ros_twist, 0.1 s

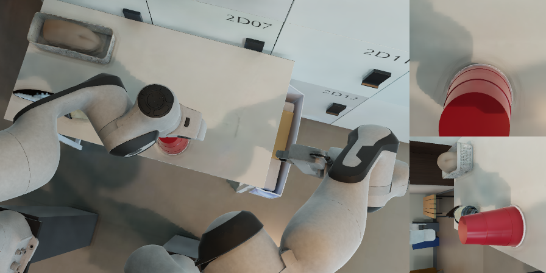R 383 -433 216, 0 93 -37, -1 -37 -93, 26. L 385 -135 195, -1 0 -100, 1 -100 0, 77. Camera 209 -278 1346, 15 4 -99, 25 -97 0

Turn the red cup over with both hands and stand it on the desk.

finished: true
